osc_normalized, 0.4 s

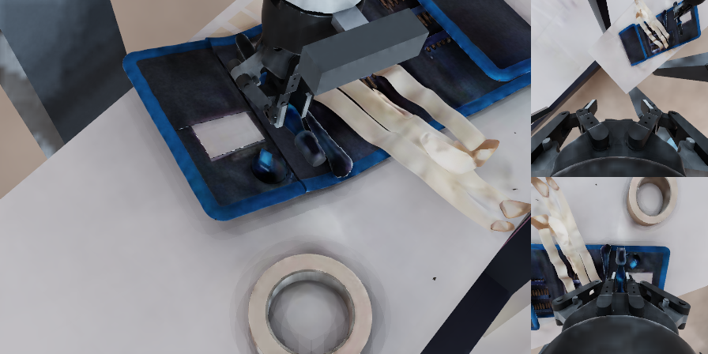R 385 -208 74, -5 -11 -99, -33 -94 12, 17. L 328 253 408, 1 0 -100, -66 -75 -1, 85. Camera 588 -472 579, -30 34 -89, 75 66 0

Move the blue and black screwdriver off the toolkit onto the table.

[-0.067, -0.512, 0.229, 0.099, -0.032, 0.000, 1.00, 0.000, 0.000, 0.000, 0.000, 0.000, 0.000, -1.00]
